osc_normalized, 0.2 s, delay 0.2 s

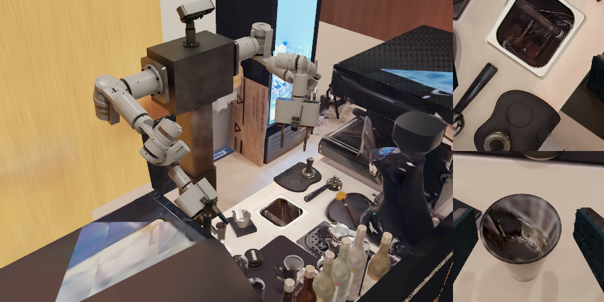R 441 -238 65, 81 14 -57, 17 -99 -1, 57. L 474 107 287, 14 -20 -97, -82 -58 0, 78. Base. Camera 1412 -1075 1282, -61 55 -56, 67 74 0

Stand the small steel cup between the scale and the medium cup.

[-0.002, -0.022, 0.155, 0.044, 0.016, -0.049, -0.20, 0.000, 0.000, 0.000, 0.000, 0.000, 0.000, -0.65, 0.000, -0.001, -0.002]
